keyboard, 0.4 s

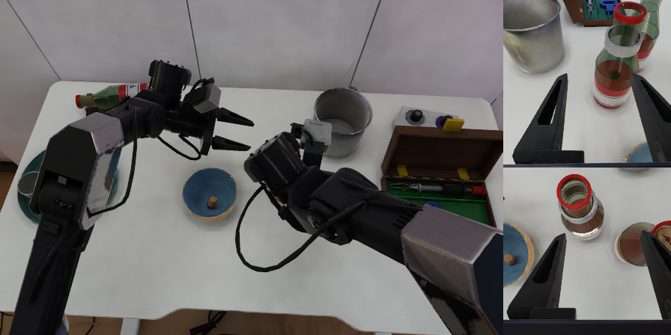R 92 584 307, 11 73 68, 98 2 -18, 63. L -13 625 413, 96 26 -10, -10 -1 -99, 55. Camera 790, 0 88 48, 100 0 0

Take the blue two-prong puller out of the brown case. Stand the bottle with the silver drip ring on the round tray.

R> d91 s14 k14 e16 j11 x11 L> d34 f1 s30 e4 x1
